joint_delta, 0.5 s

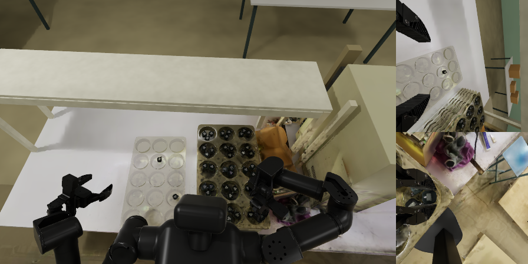R joints -102 -68 118 -128 0 -72 94, 170 -295 254, -27 -24 -93, -68 73 1, 29. L joints 37 28 83 -149 35 70 -66, 262 445 389, 76 -31 -56, -37 -93 2, 105. Camera -86 7 1371, 54 2 -84, 5 -100 1

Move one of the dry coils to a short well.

R503521527517594506409486
